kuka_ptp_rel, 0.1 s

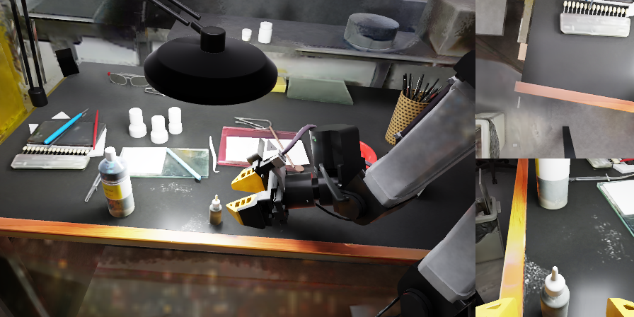R joints 20 89 16 42 -48 -27, 243 -89 72, 29 89 -34, 96 -29 4, 46. L joints 13 78 97 -84 6 13, 276 358 303, 45 0 -89, -1 -100 -1, 94. Camera -145 3 484, 75 -17 -63, -16 -98 8

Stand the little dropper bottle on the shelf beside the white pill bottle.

R: PTP_REL {A1 1.24, A2 3.20, A3 0.80, A4 3.03, A5 1.00, A6 0.77}
R: GRIP(45.8)
